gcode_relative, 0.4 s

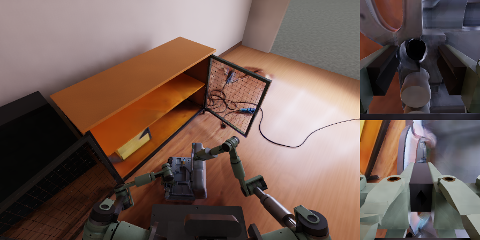R 508 1 375, 24 48 -85, -3 -87 -50, 0. L 413 205 100, 0 0 -100, -4 -100 0, 43. Camera -97 78 1455, 67 3 -74, 3 -100 -1

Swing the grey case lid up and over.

T1 G91 G1 X-0.3 Y0.7 Z0.1
T2 G91 G1 X0.6 Y-0.3 Z2.5 A0.0 B0.0 C0.0 S41.6
